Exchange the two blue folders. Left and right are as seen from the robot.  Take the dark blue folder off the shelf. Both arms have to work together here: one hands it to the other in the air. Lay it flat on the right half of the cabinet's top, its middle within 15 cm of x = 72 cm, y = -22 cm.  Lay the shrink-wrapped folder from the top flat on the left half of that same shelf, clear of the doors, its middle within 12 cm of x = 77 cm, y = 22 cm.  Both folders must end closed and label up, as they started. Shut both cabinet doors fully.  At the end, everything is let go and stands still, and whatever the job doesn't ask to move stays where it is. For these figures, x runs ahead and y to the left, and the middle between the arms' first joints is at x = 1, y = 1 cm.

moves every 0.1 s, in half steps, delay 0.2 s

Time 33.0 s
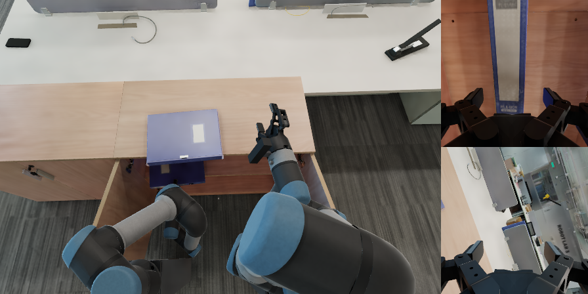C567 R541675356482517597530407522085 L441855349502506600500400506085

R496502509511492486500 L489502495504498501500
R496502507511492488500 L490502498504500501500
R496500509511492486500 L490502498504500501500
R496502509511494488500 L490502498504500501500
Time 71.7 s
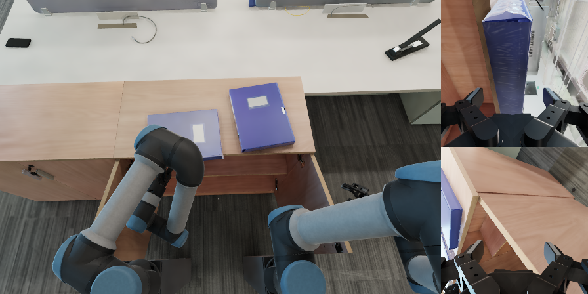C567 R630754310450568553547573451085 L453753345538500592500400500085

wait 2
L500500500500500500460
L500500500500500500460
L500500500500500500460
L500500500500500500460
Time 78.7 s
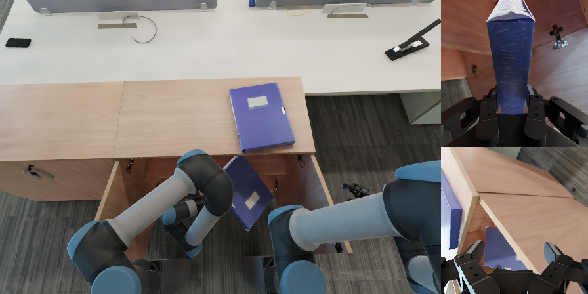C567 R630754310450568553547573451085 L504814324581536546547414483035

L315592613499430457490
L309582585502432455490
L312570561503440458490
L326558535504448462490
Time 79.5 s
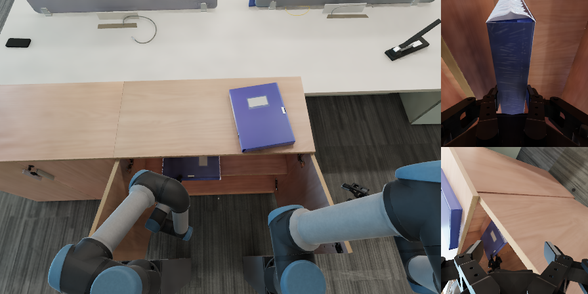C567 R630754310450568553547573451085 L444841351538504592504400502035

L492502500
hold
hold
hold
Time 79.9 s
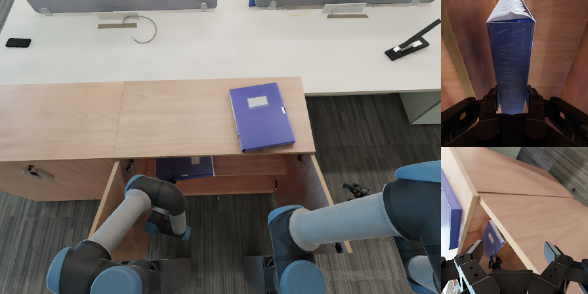C567 R630754310450568553547573451085 L440842350535502594501400502035

L496508501
L491518502
L491524504500498500490
L493516503
L495514503
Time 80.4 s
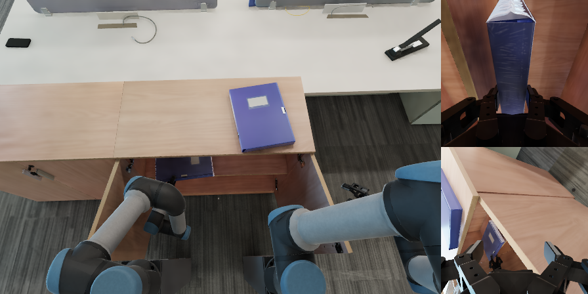C567 R630754310450568553547573451085 L440843351534501594501400501035

L495514503
L493518505500498500490
L493518503
L493516503
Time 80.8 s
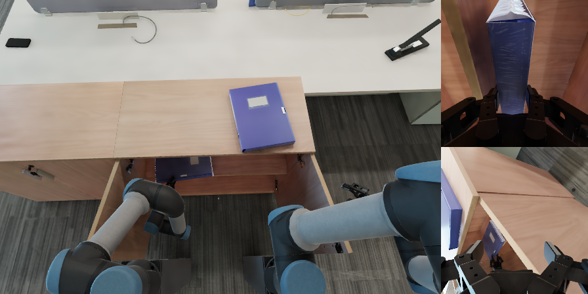C567 R630754310450568553547573451085 L438846351534501594500400501035

L496514501
L495512503500498500490
L496512501
L496512501
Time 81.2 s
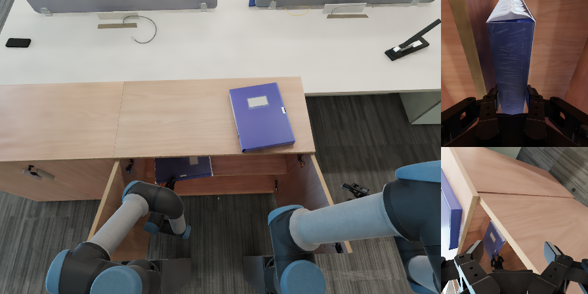C567 R630754310450568553547573451085 L438849352533501594500400501035

L498508502
L500508502
L500506500
L500508500
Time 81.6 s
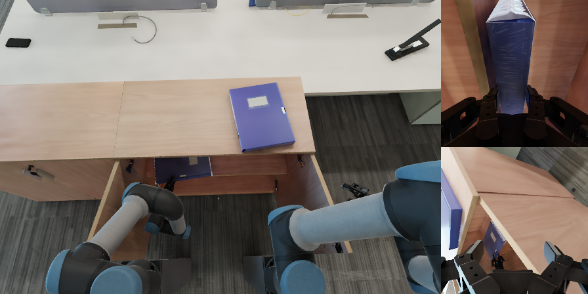C567 R630754310450568553547573451085 L437850352532501595500400501035

L500508500
L500508500
L500506500
L500506500
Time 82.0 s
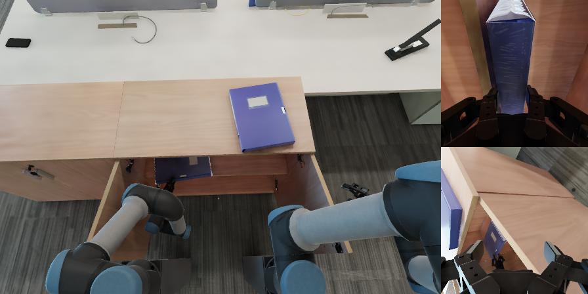C567 R630754310450568553547573451085 L437852352532501595500400501035

L500506500
L498508500
L500508500
L500508500
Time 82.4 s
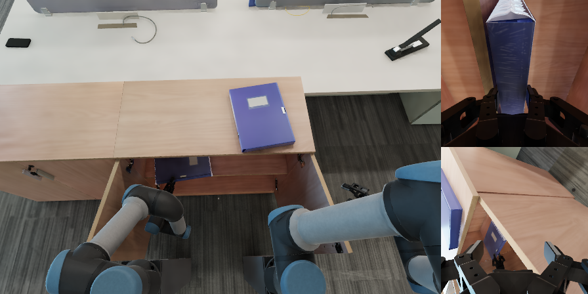C567 R630754310450568553547573451085 L437852352532501595500400501035

L500506500
L500506500
L500506500
L500504500
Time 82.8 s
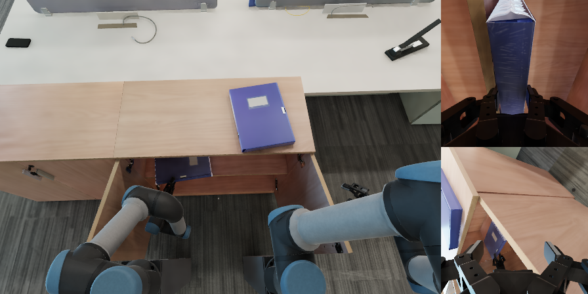C567 R630754310450568553547573451085 L437853352532501595500400501035

hold
hold
hold
L500500500498498500540
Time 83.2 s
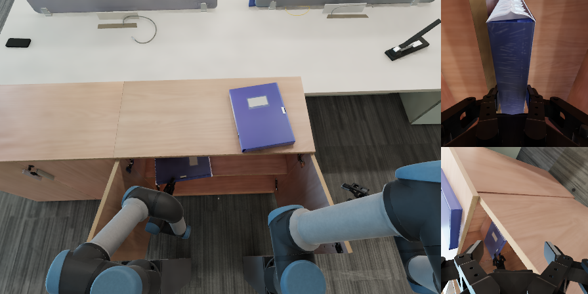C567 R630754310450568553547573451085 L437854352532501595500400501035

L500500500500498500540
L500500502500498500540
L500500502500500500540
L500500500498500500531
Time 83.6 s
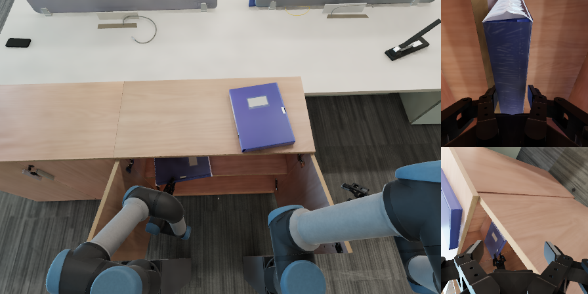C567 R630754310450568553547573451085 L437854352531501595500400501054

L500500500500500500519
L500498502502500500507
hold
hold
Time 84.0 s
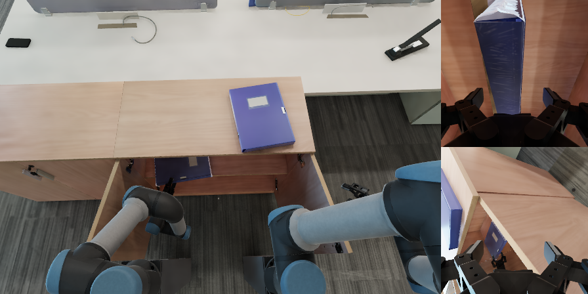C567 R630754310450568553547573451085 L437854352531501595500400501085

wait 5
L503500488
L505500477
L506500471
L517490477489500504500
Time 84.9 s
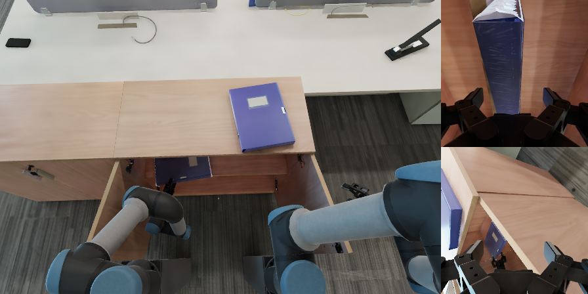C567 R630754310450568553547573451085 L437854350531501595500400501085

L529478482478500507500
L544464497467500511500
L548456513462500512500
L539464525469500510500
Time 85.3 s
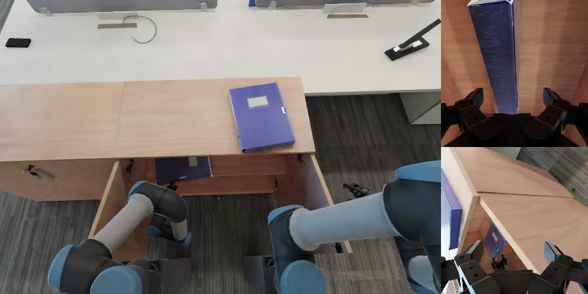C567 R630754310450568553547573451085 L441851347531513594504401512085

L527474526480498506500
L517484526489496504500
L517484526487496503500
L512488529491494502500
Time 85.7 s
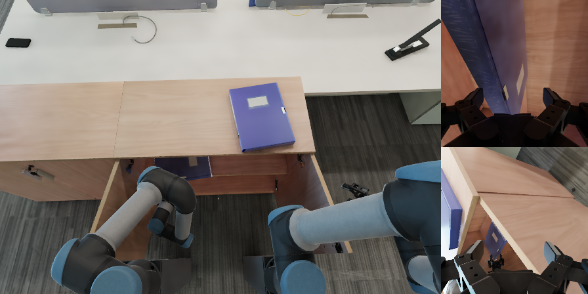C567 R630754310450568553547573451085 L447846351529529591509404527085

L507492534496494501500
L504498536500492500500
L504498538500494500500
L504498530502494500500
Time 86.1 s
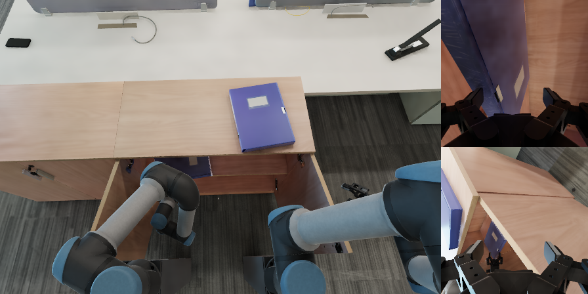C567 R630754310450568553547573451085 L448845355526533591509406532085

L503496531502494500500
L503496533500492500500
L504496538500492500500
L504496538500492500500
